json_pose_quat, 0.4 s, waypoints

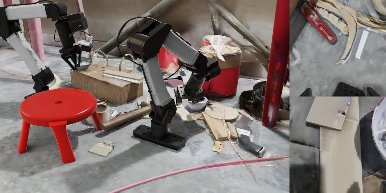R 225 -310 67, 38 42 -83, 72 -70 -2, 69. L 67 146 196, 11 -22 -97, -91 -42 0, 44. Camera -866 -771 603, 78 48 -40, 52 -85 0
{"right": {"position": [0.225, -0.310, 0.067], "rotation": [0.125, -0.881, -0.370, -0.266], "gripper": 0.069}, "left": {"position": [0.067, 0.146, 0.196], "rotation": [0.065, 0.837, -0.533, 0.105], "gripper": 0.044}}

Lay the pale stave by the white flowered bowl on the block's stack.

{"right": {"position": [0.227, -0.311, 0.014], "rotation": [0.120, -0.882, -0.369, -0.268], "gripper": 0.070}}
